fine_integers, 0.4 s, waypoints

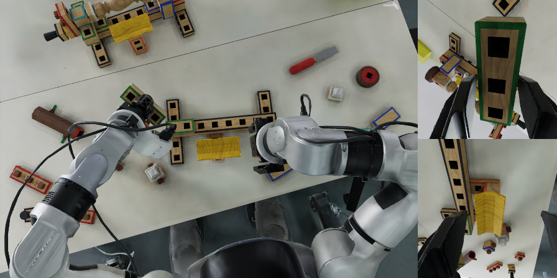R 219 -75 167, 7 20 -98, -99 10 -5, 64. L 355 121 145, 56 -24 -79, -38 78 -50, 35. Camera 146 32 834, 16 -4 -99, -22 -98 0
21907,-7549,16747,-19835,21865,1429,6361,35533,12135,14510,-7173,24773,-5605,3501

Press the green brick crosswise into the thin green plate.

21907,-7544,16735,-19831,21876,1424,6318,33767,10122,14616,-1575,27656,-5109,0
